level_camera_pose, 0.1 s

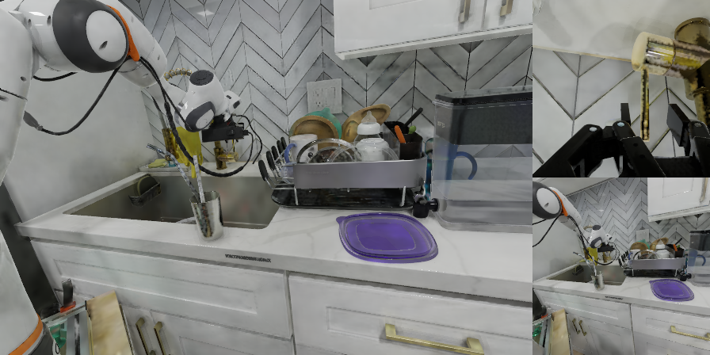R -161 185 1053, 6 68 73, -100 -1 9, 41. Camera 557, -4 33 94, 99 11 0
R460546513506568573400499509041

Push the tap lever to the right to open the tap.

R460547514506567574400499509040
